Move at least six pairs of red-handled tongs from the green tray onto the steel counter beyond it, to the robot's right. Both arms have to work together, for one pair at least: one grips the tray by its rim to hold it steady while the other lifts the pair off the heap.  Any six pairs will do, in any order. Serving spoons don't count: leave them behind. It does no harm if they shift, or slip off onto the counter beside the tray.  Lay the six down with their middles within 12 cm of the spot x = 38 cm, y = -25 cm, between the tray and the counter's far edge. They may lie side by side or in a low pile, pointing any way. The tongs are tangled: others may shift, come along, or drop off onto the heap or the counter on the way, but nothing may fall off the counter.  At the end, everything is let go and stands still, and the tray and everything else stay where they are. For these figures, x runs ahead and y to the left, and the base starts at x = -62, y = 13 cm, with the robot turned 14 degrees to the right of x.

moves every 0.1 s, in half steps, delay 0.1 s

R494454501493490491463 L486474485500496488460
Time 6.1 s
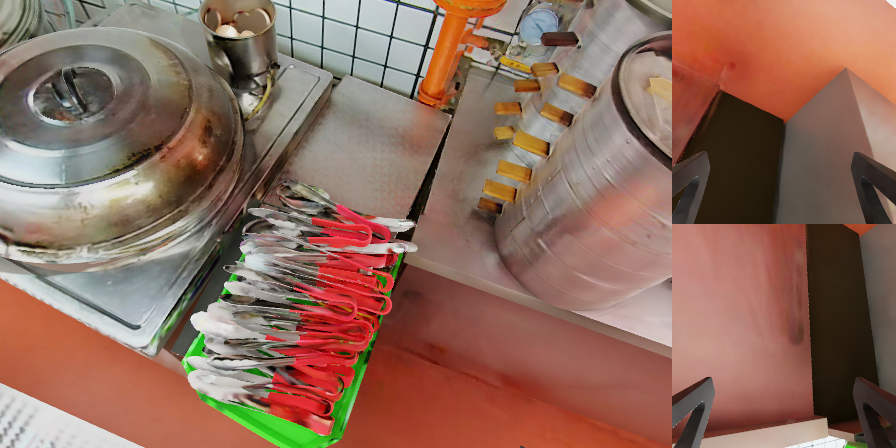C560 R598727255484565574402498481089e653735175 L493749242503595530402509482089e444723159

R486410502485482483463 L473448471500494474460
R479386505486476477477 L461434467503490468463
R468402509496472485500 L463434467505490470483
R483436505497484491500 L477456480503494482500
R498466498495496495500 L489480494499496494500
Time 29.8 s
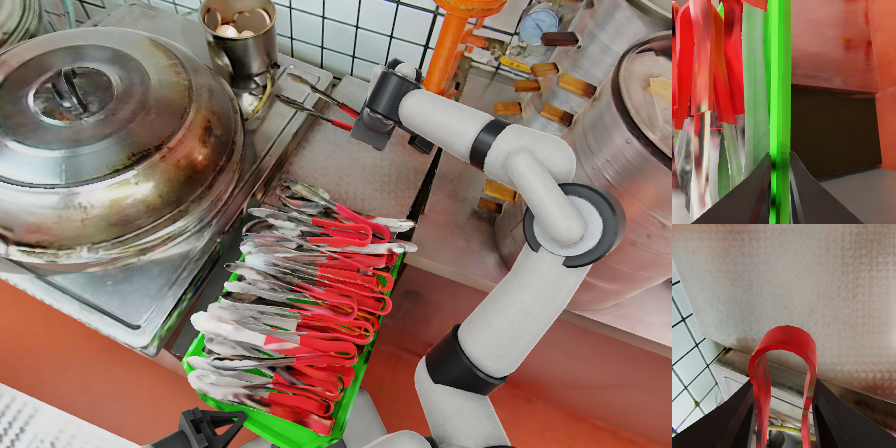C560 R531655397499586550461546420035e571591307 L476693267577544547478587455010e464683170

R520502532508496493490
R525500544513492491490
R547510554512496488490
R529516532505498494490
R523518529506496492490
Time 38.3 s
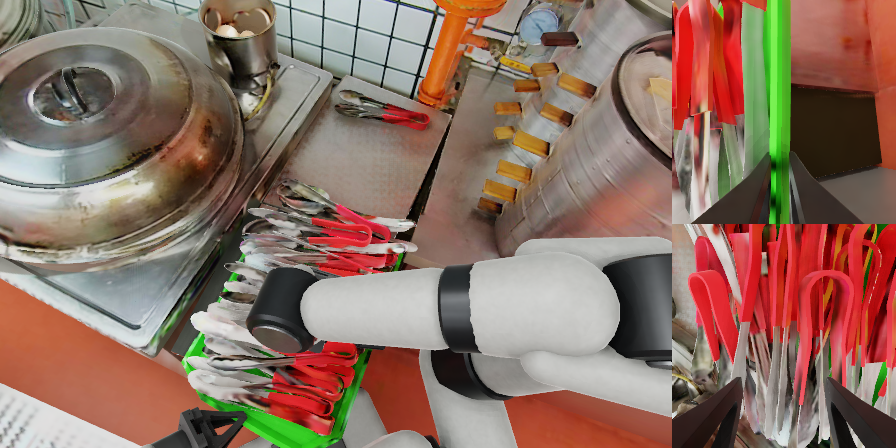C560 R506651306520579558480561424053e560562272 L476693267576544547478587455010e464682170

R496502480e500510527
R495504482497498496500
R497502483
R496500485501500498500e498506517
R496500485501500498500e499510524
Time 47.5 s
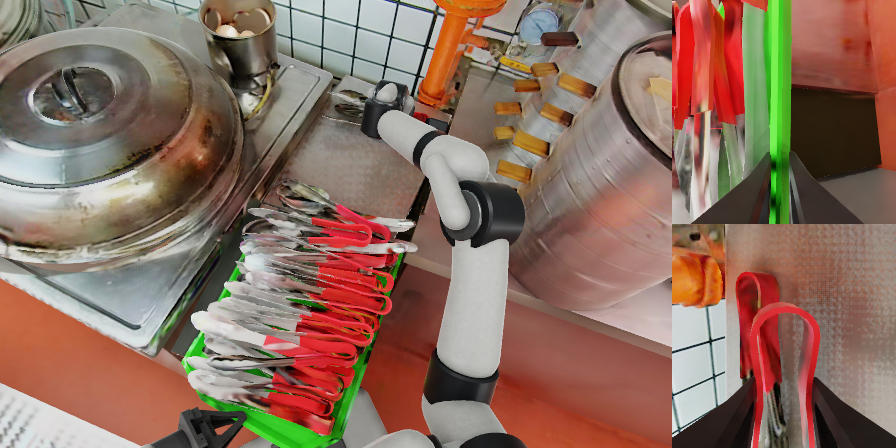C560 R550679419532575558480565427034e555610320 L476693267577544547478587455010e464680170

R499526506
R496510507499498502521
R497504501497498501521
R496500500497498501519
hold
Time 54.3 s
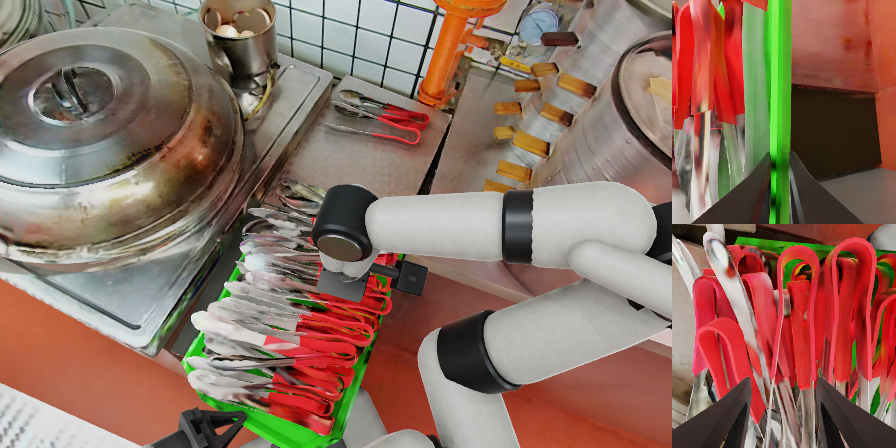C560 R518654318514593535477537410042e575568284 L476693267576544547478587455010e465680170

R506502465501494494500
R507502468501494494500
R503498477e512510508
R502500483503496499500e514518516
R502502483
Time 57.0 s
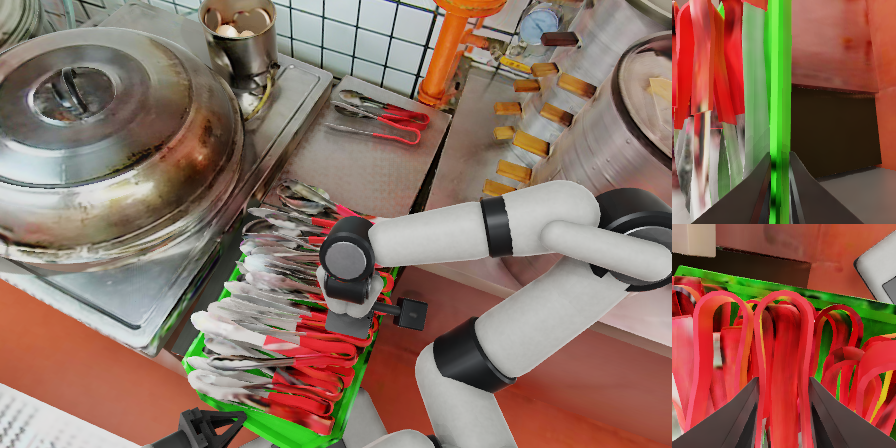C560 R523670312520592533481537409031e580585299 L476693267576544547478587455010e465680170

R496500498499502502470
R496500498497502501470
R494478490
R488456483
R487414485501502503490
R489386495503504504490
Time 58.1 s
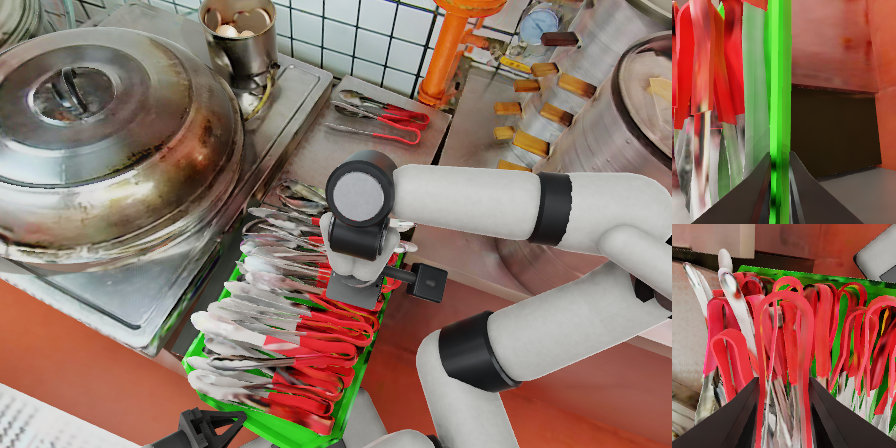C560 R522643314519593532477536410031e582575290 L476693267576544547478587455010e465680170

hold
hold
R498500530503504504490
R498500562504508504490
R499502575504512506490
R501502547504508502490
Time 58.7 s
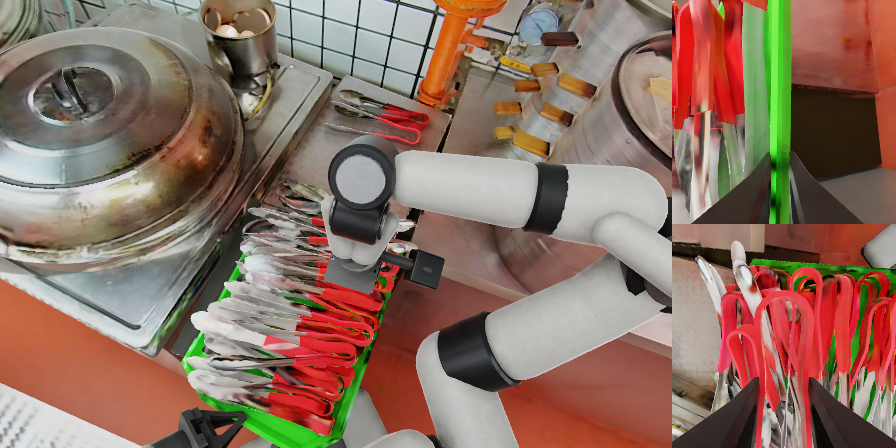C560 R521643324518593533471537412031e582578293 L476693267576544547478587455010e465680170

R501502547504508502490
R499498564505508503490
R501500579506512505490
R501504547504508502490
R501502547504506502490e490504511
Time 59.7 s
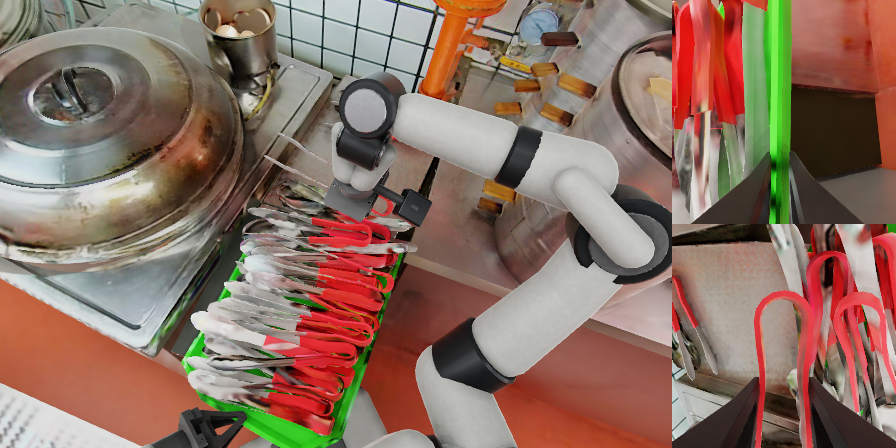C560 R522644353516591539456542421031e578587303 L476693267576544547478587455010e465680170

R508510573506512505490e488520521
R506514541501508503490e489504508
R504508542503502499490
R509508563504500497490
R517524569501500494490
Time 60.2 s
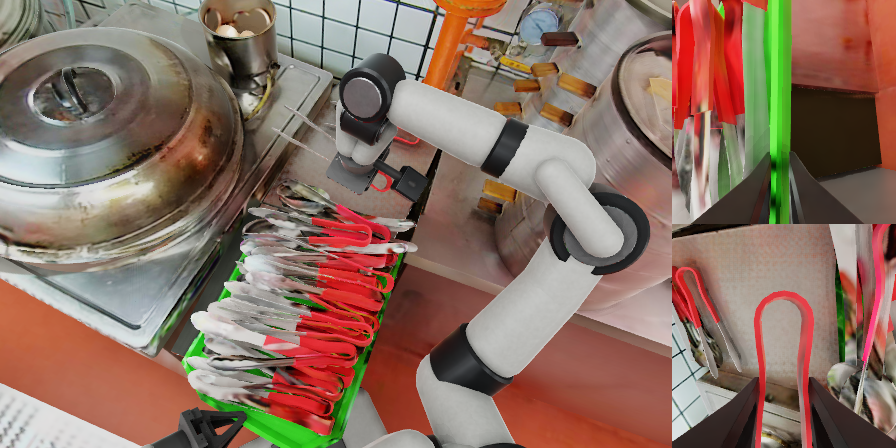C560 R525647369518589542453545424031e575593308 L476693267576544547478587455010e465680170

R510524538
R509518536499496493490
R515514554504494491490e487508509
R521522562503494490490
R512522535499494493490
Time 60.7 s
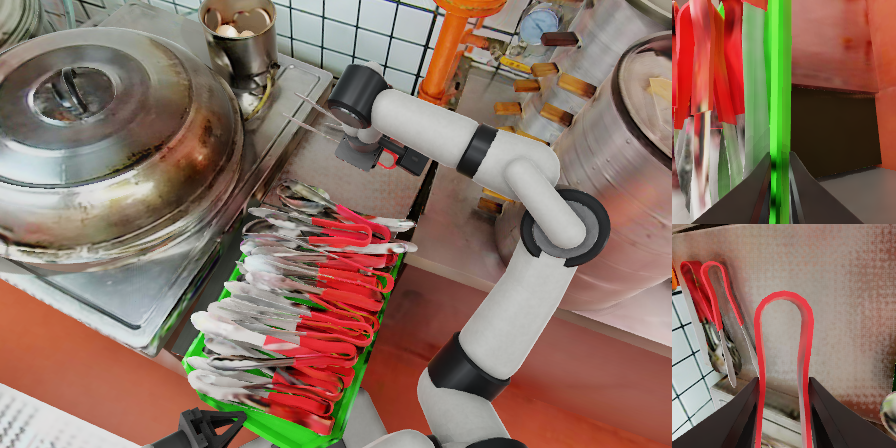C560 R529653380523588543458548423031e571597311 L476693267576544547478587455010e465680170

R509512536502492492490
R514512554504490491490e464460496
R528524561504492487490e458468499
R512510535504494493490
R507506539505492494490
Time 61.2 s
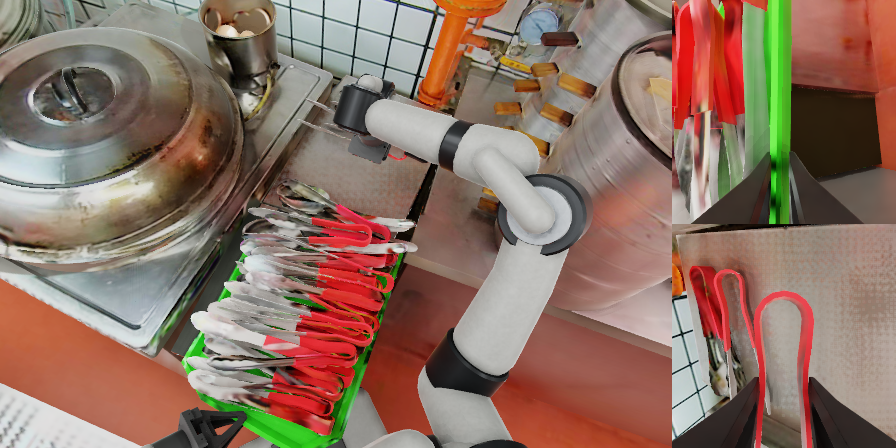C560 R534659391527585545467552421031e564593312 L476693267576544547478587455010e465680170

R522516555504492491490
R532530562504494488490
R514520536502496492490
R503520530504494493490
R508528542504494496490
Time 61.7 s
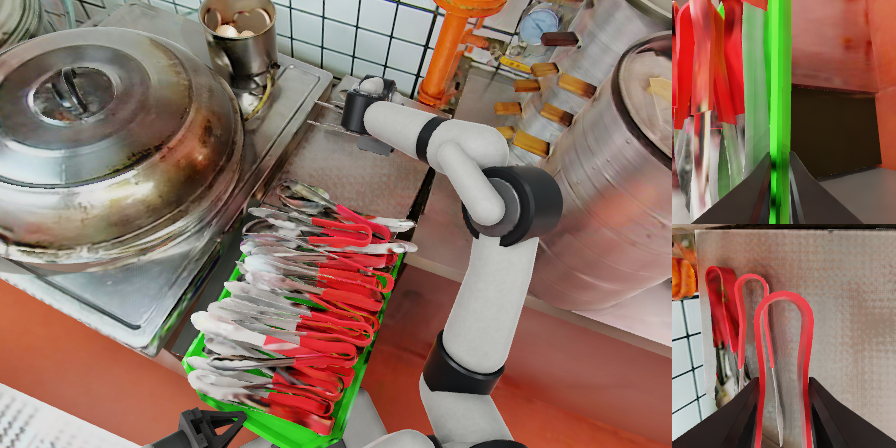C560 R538665404530581550476557422031e556596315 L476693267576544547478587455010e465680170

R521544539501496494490
R519566520496498496490
R511566514
R498544513
R499528511
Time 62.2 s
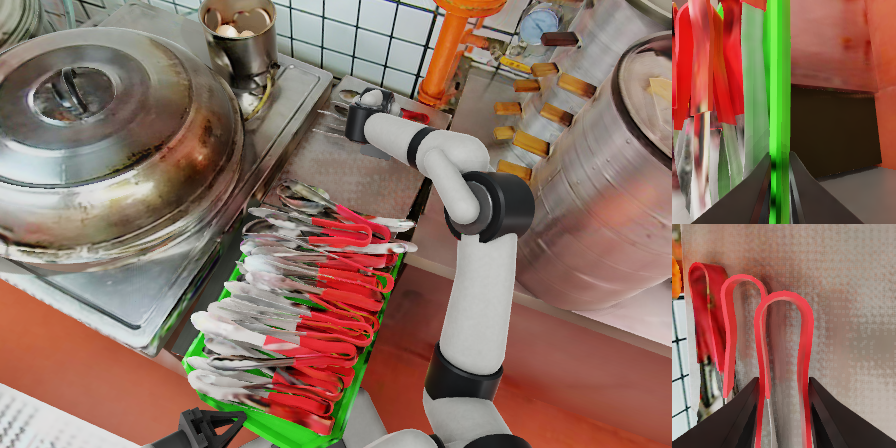C560 R543679408533581548478556420031e554603318 L476693267576544547478587455010e465678171

R499520511
R497508510504498500520
R496498509504498500520
R495496506502500501518
R496494504
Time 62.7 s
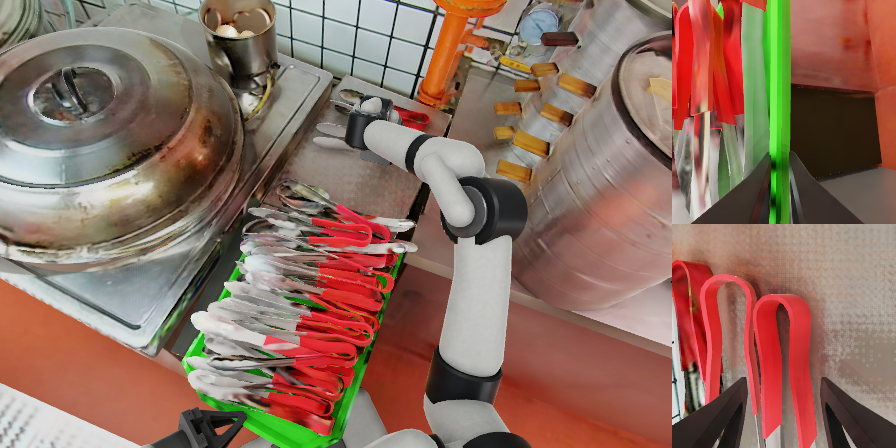C560 R543682409532581549478557421049e555607319 L476693267576544547478587455010e465678171

R496496503
hold
hold
R489470486
R480442472
R477410475
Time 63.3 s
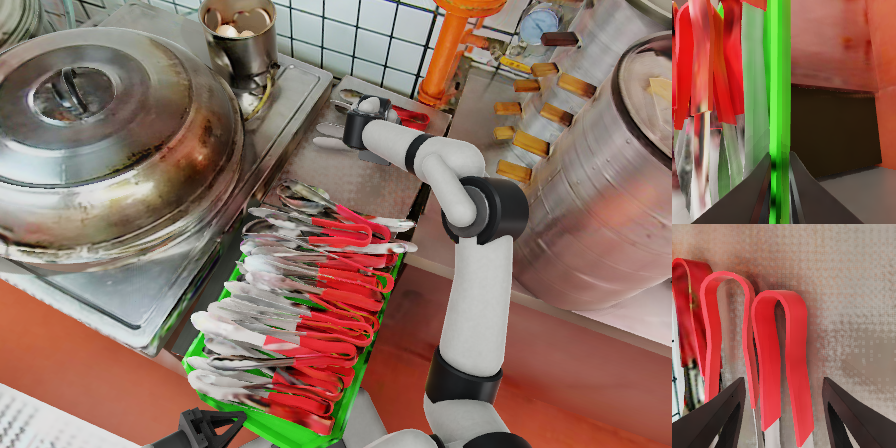C560 R540676405533581548479556420049e555602318 L476693267576544547478587455010e465678171

R484390488
R493430492
R494470499
R497506496
R497510496
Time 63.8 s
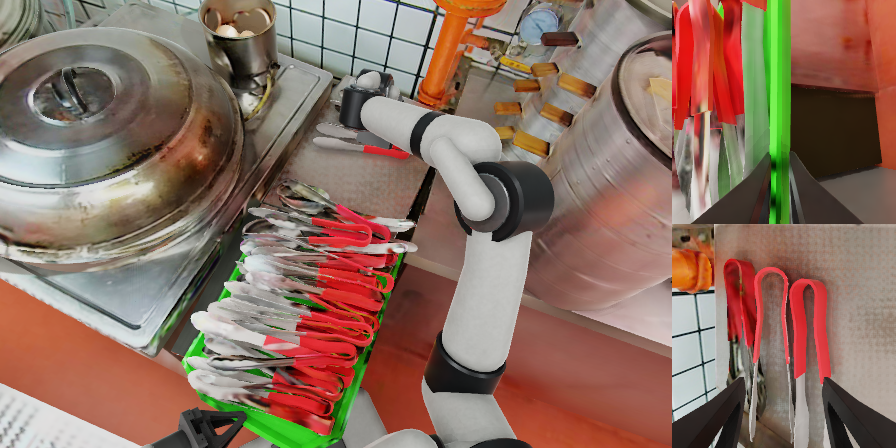C560 R539664404533580550477558422049e554592314 L476693267576544547478587455010e465678171

R498504499
hold
hold
hold
hold
hold
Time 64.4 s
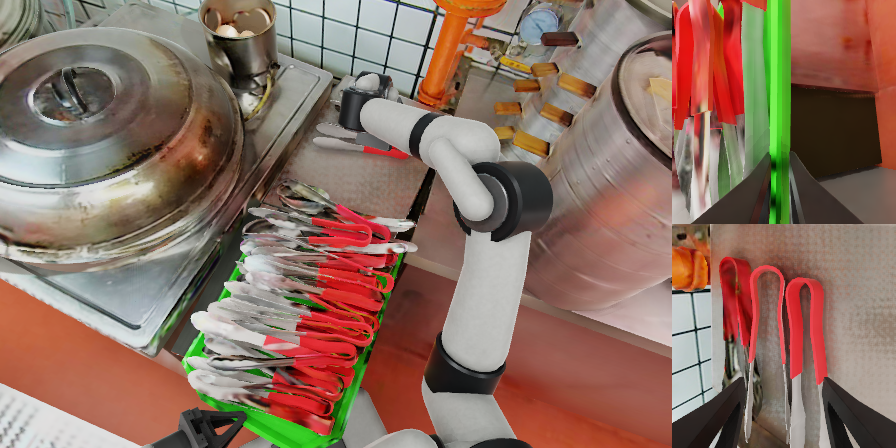C560 R539664404532580550478558421049e554592314 L476693267576544547478587455010e465678171

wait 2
R487486476497500505500
R476474450496500509500
R469456445498502513500
R482456473503502508500e540490491
R486464471501502507500e544498493
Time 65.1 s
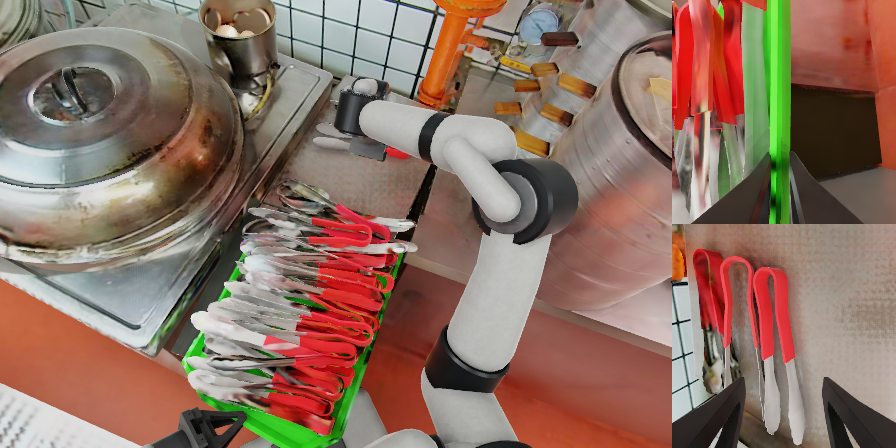C560 R533659394527584548475554419049e559587311 L476693267576544547478587455010e465678171

R485476453496504512500
R477470442496504512500
R481466471501502507500
R484464470501502507500
R482468451497504510500
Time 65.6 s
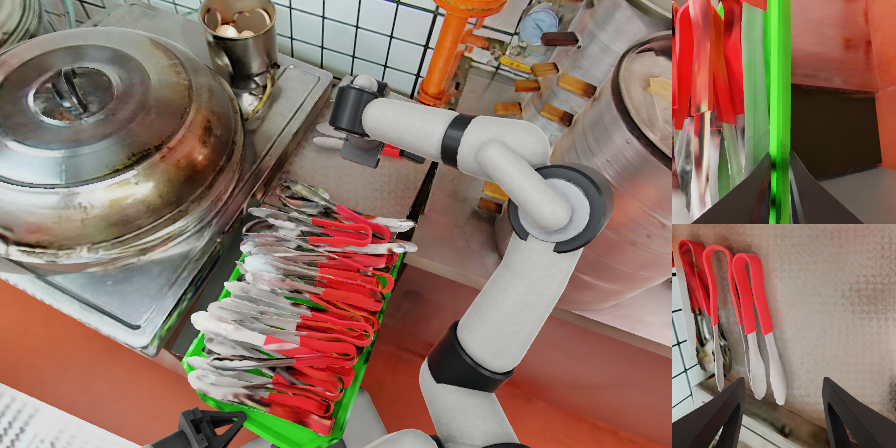C560 R528655381520588543469547418049e567585308 L476693267576544547478587455010e465678171

R475466438496502512500
R486468469501502507500
R491476464501502507500
R489482445497502510500
R483478431496500513500
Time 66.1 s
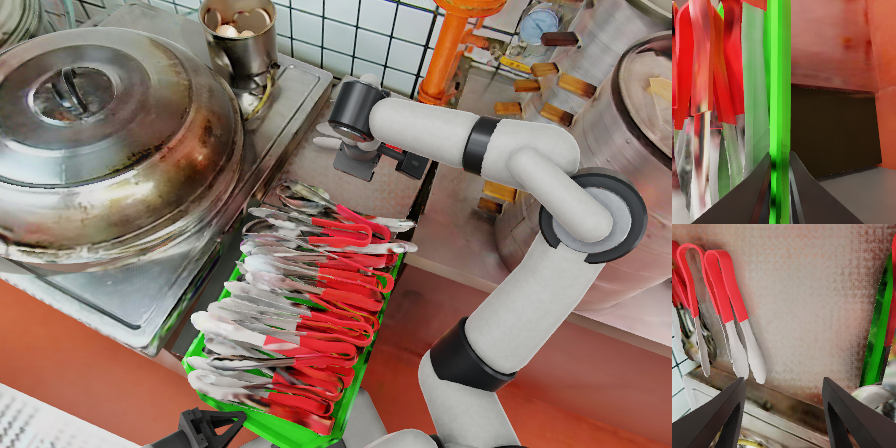C560 R523652369513591539464541416049e572582304 L476693267576544547478587455010e465678171

R490474466501502507500
R494482462500498500500e503468475
R496488445499496497500e501458467
R492486431499494497500
R495484464
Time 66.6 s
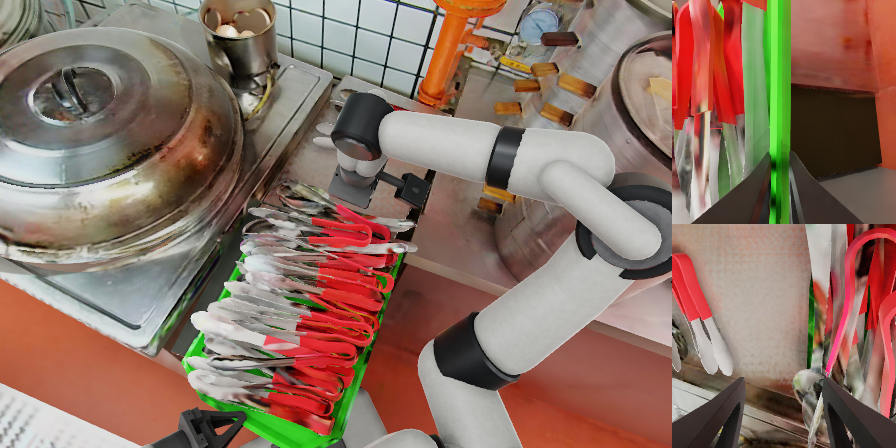C560 R521649353511593536466538414049e576576298 L476693267576544547478587455010e465678171

R498494463501496498500
R500500446499494497500
R500504428497494496500
R498494463e505480476
R503498463503496499500
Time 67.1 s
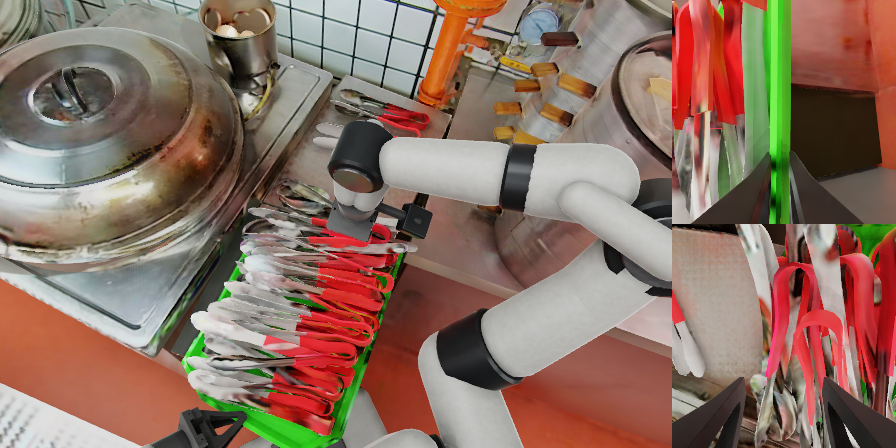C560 R521650340511593534470536412049e577572293 L476693267576544547478587455010e465678171

R505504449501494498500
R505508436497494496500
R500498464
R501498471503496499500
R499500470e516506499
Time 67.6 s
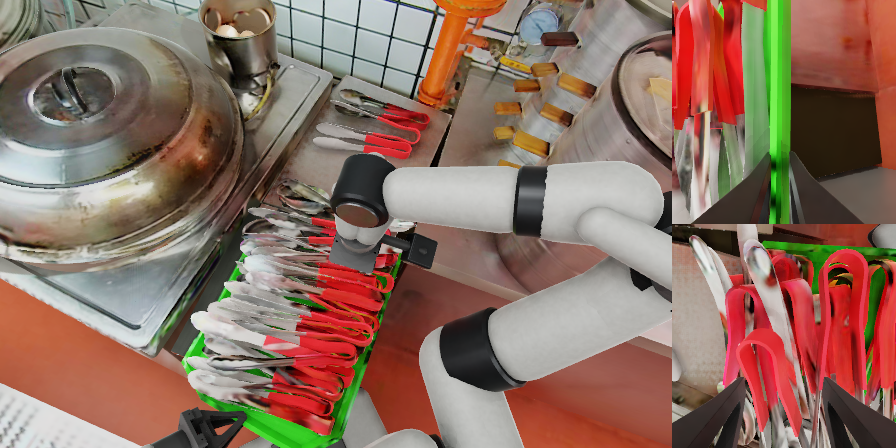C560 R522653328512594533474535410049e579569288 L476693267576544547478587455010e465678171

R500500469500496500500e517510502
R503500477
R506502479
R502498483501498498500
R498496490e511512510
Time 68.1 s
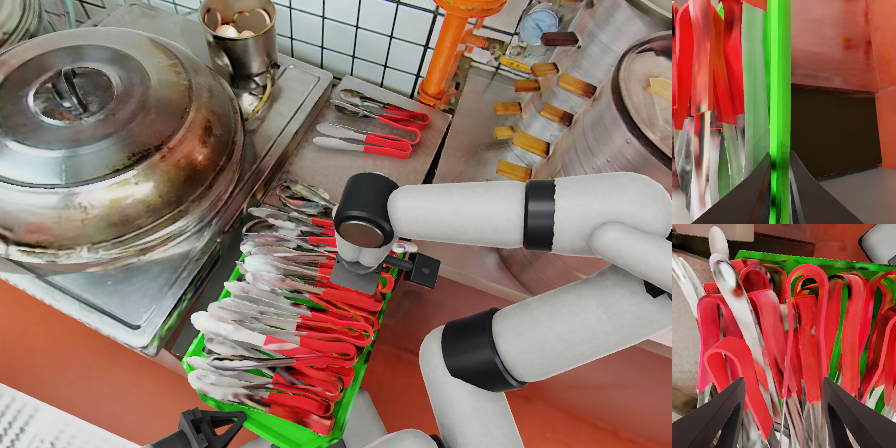C560 R523654322512594531475533409049e581570287 L476693267576544547478587455010e465678171

R498496490e513518513
R503500490
R503498490501498498500
R502498492
R502496496
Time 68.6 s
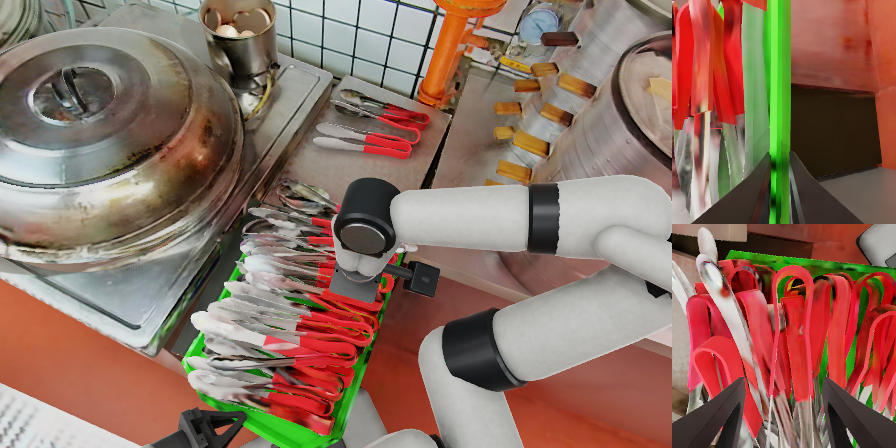C560 R522654319512594532476534409049e582571288 L476693267576544547478587455010e465678171

R502496501e505508507
R504496502e506508505
R501496503
R501494503
R501494503
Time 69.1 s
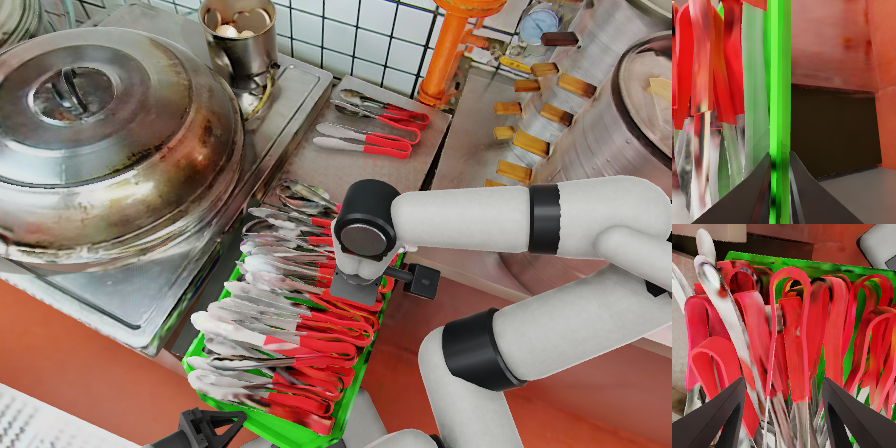C560 R522654319512594532476534409049e583572289 L476693267576544547478587455010e465678171

R501496503
R501496503
R501494503
R501494503
R501494503
R501494503
R501496503
R501496503
R501496503
R501496503
R504526506
R508556511
R509560504
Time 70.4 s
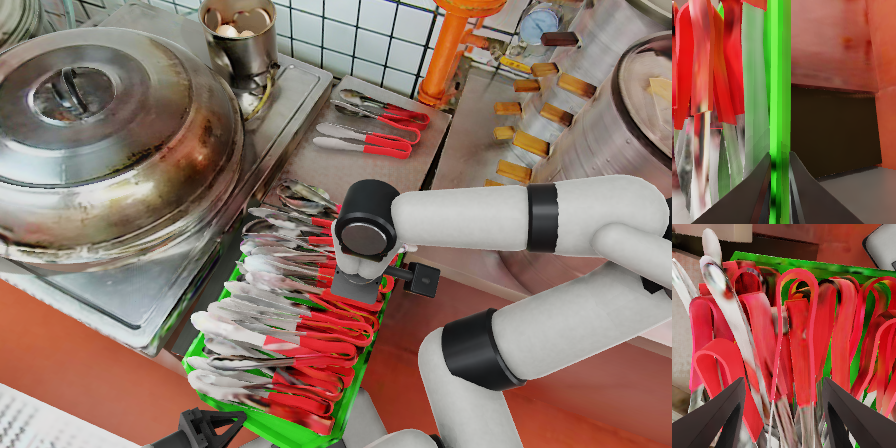C560 R523661321513593533477536410049e584577293 L476693267576544547478587455010e465678171

R507552504
R505544512
R504536511
R500524509
R499510506499500502460e507524512
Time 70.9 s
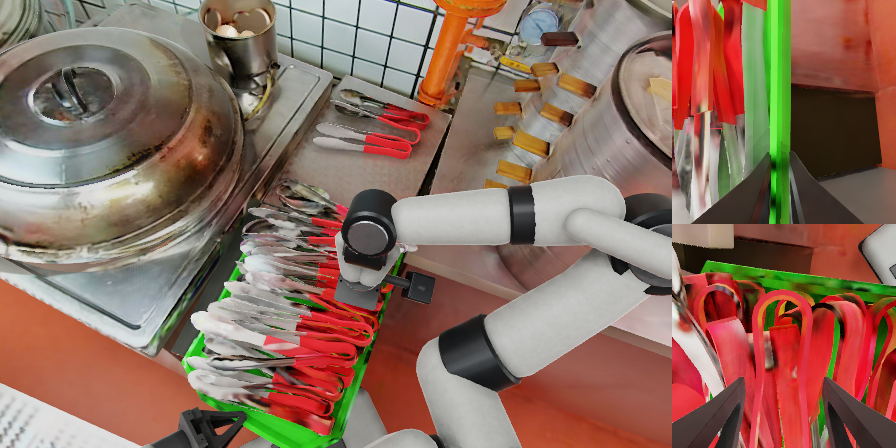C560 R525670322513594532477534409042e587586299 L476693267576544547478587455010e465678171

R498502504502500501460e507518508
R500500500500500500465
R500500500500500500468
R500498500499500502468
R500498500500500500468
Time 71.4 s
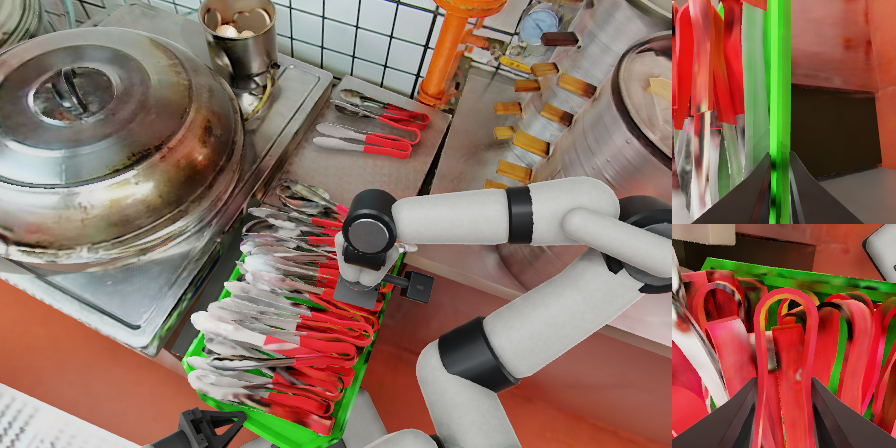C560 R524670323512594533477535409033e587587300 L476693267576544547478587455010e465678171

R497476492
R494454486
R494428490502500501490
R496414496503502504490
R501414521503504504490
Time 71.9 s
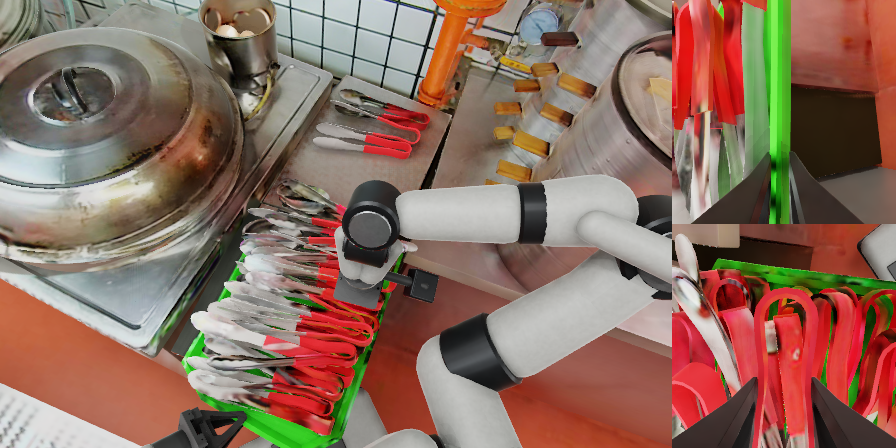C560 R524658320512594533476535409033e587583297 L476693267576544547478587455010e465678171

R506420541501506503490
R505456529
R503486508
hold
hold
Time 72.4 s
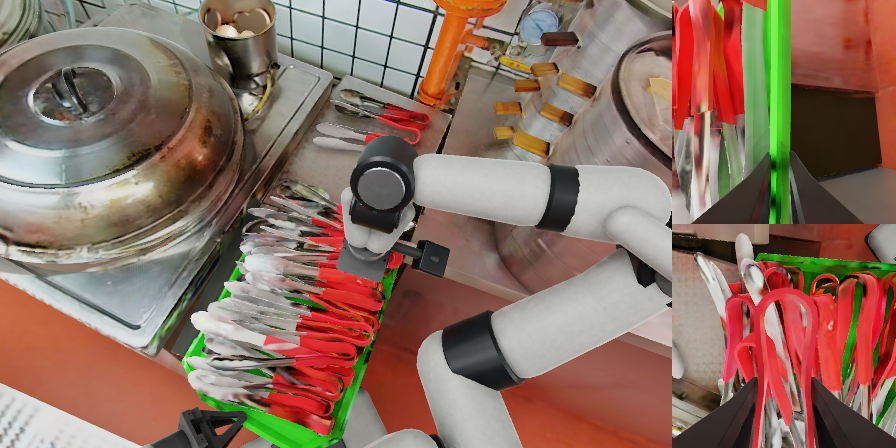C560 R524648325512594533473535410033e588581294 L476693267576544547478587455010e465678171

hold
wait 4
R501496530504504502490
R502494559507508504490
R501494574508512506490
R502498546504508504490
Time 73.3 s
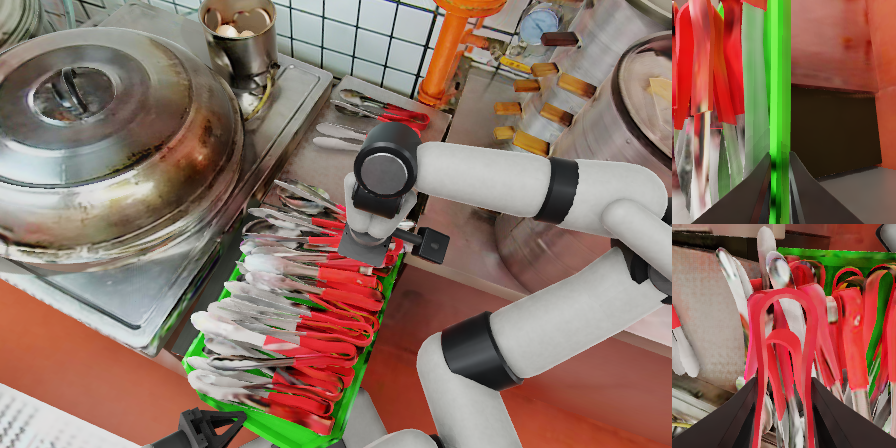C560 R525647335511593536468538413033e588583296 L476693267576544547478587455010e465678171

R500496545504508504490
R501494561507508504490
R500494576509512504490e485502513
R498498544504506502490e485488504
R495492547504506504490
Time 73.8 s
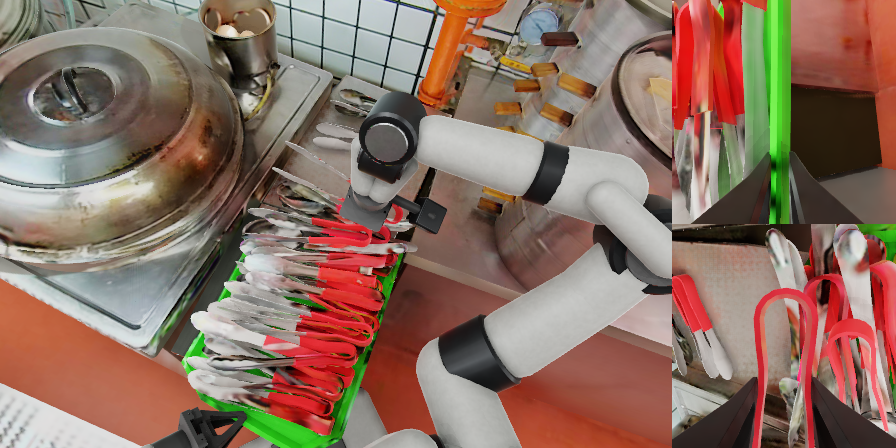C560 R527647348512591539462541417033e586586300 L476693267576544547478587455010e465678171

R495486564510510507490
R498490577510512507490e479496512
R494500544504506504490e480486504
R498494548507508504490
R499488564511510505490
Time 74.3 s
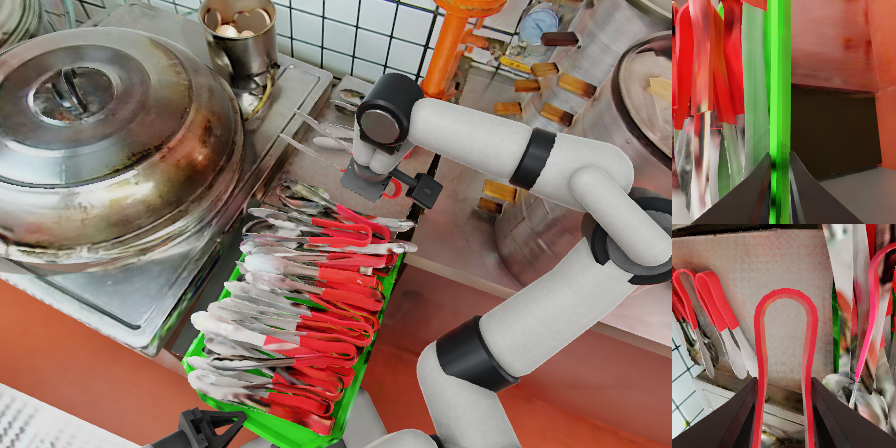C560 R527645364512589544453544424033e582585302 L476693267576544547478587455010e465678171

R501490579513512506490
R498504546504506504490e478486505
R499504547504506504490e477482502
R503494562512508504490
R505492576515512505490
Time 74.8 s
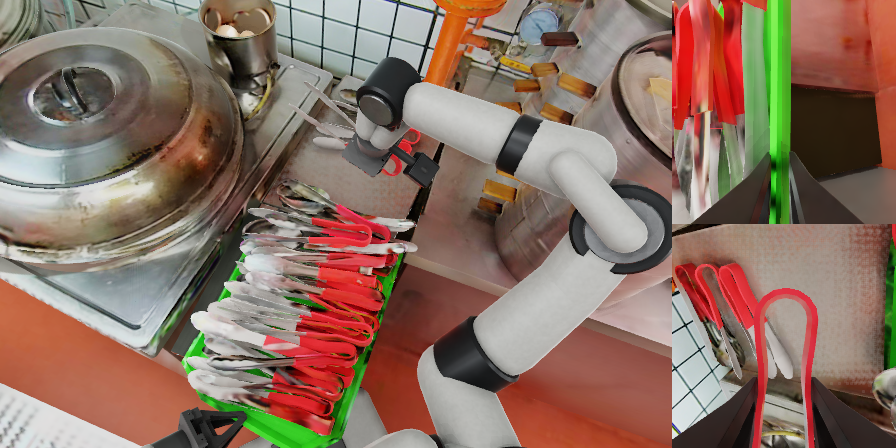C560 R528644378512586549446547431033e578585304 L476693267576544547478587455010e465678171

R506504547507508504490
R509514545503494495490
R510510561504484487490e471510517
R512512571507484486490e466506519
R515516565506482483490
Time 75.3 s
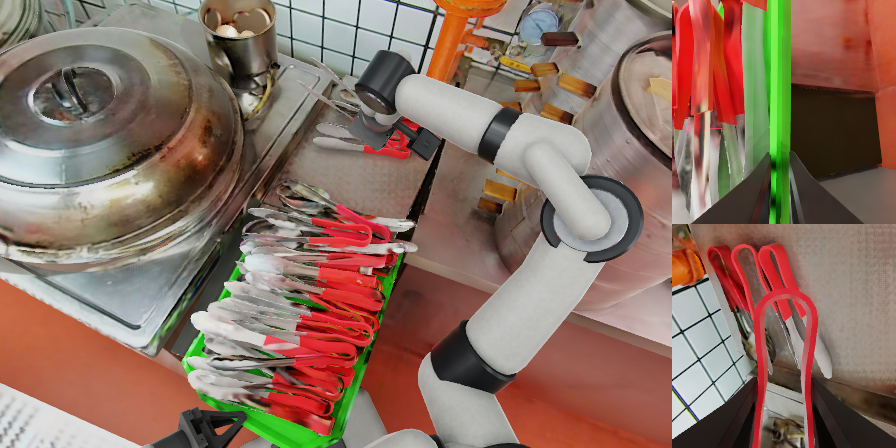C560 R532647393515583554452554431033e573588308 L476693267576544547478587455010e465678171

R519516565506480483490
R520520559506482483490
R521522557506482483490
R522524560506480483490
R524524554505482485490
